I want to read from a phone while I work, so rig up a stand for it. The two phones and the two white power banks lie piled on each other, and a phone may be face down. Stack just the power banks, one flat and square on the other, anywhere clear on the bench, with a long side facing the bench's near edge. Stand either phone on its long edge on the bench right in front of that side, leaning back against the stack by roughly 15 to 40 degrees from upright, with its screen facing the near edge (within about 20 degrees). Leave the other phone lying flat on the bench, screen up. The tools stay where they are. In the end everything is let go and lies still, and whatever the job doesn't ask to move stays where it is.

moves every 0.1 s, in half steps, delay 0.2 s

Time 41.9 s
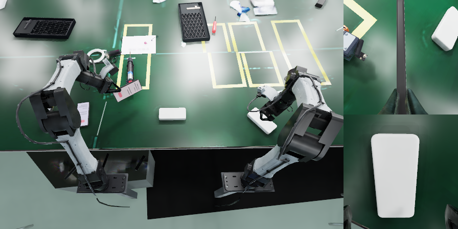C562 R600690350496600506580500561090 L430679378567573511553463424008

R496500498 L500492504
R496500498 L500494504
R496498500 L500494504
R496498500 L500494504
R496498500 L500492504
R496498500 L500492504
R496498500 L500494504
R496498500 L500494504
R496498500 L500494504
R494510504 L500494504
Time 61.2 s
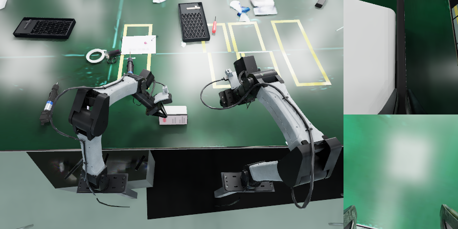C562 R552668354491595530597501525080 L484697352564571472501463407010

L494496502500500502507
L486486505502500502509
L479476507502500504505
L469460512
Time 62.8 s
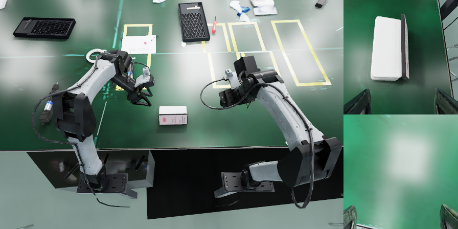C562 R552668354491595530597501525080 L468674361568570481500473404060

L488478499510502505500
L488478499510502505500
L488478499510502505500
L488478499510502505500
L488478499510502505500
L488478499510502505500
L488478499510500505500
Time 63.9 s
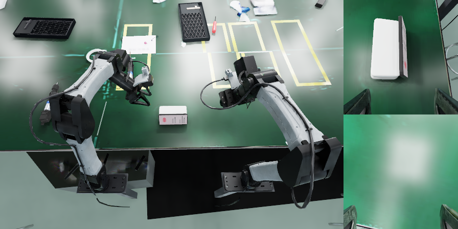C562 R552668354491595530597501525080 L468671360568571482499476403060

L494504502
L496504502
L496504502
L496504502
L496504502
L496504502
L496504502
L496504502
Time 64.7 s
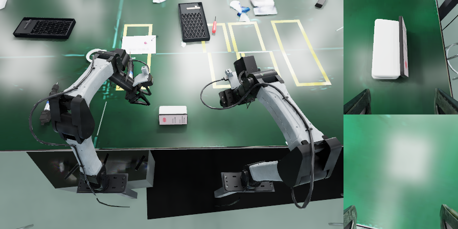C562 R552668354491595530597501525080 L467671360568571482499477403060

hold
hold
hold
hold
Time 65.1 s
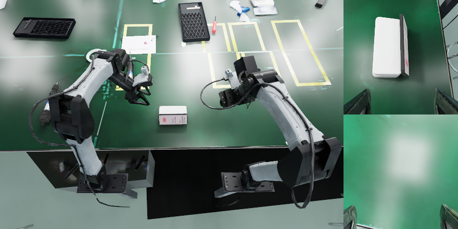C562 R552668354491595530597501525080 L467671360567572483499477403060

hold
hold
hold
hold
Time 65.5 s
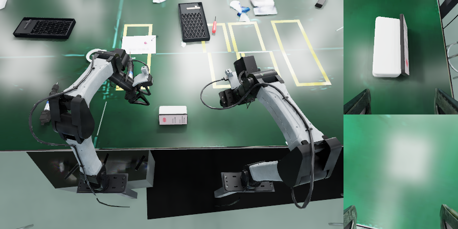C562 R552668354491595530597501525080 L467671360567572483499477403060

hold
hold
hold
hold
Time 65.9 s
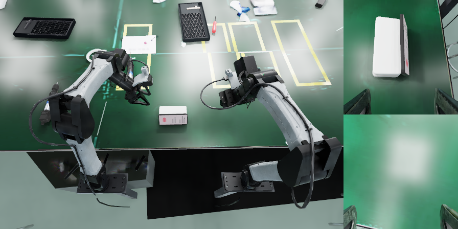C562 R552668354491595530597501525080 L467671360567572483499477403060

hold
hold
hold
hold
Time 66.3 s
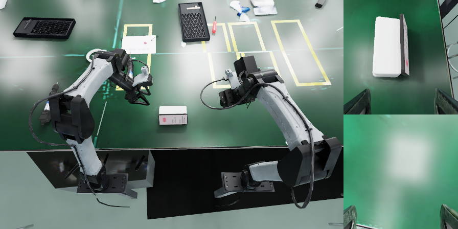C562 R552668354491595530597501525080 L467671360567572483499477403060

done
